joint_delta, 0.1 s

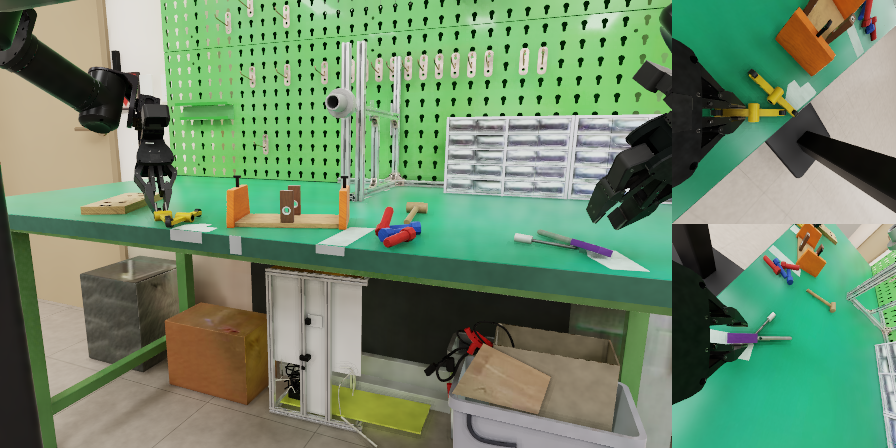R joints -21 -62 28 -60 -34 30 61, 448 -519 63, 36 50 -79, 51 -81 -29, 30. L joints -50 42 -75 -44 2 -41 -77, 422 290 21, -29 -39 -87, -80 59 0, 14. Camera -280 -426 172, 90 40 -19, 41 -91 0

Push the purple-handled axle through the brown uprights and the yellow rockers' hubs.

R500500500500500500500499 L498526503442509534490486
